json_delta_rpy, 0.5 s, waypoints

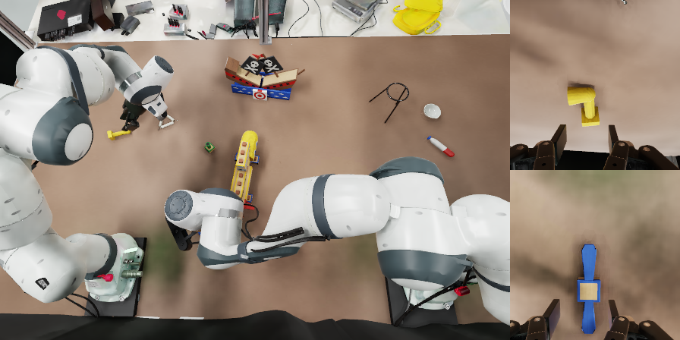R 104 184 57, 0 -2 -100, 86 51 -1, 56. L 498 571 74, -23 70 -67, -95 -31 0, 50. Camera 10 0 946, 31 4 -95, 1 -100 -4

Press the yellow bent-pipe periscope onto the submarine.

{"right": {"position": {"x": 1.0, "y": 7.2, "z": -27.8}, "rotation": {"roll": 1.0, "pitch": 0.0, "yaw": 0.6}, "grip": 0.64}, "left": {"position": {"x": 0.2, "y": 0.2, "z": -0.4}, "rotation": {"roll": 0.0, "pitch": -0.1, "yaw": 0.1}}}
